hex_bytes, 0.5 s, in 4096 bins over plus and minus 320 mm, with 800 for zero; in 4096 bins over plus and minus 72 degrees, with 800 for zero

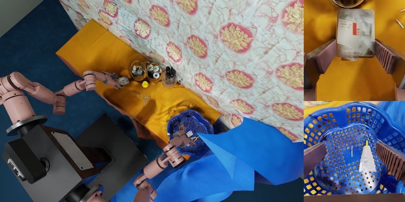R 250 1244 131, 52 80 30, 50 0 -86, 81. L -231 1310 506, 41 89 19, 41 1 -91, 58. Camera 1365, 0 96 27, 100 0 0

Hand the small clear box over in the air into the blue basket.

80080080080080080000088BA1C8246547C2B8BC90
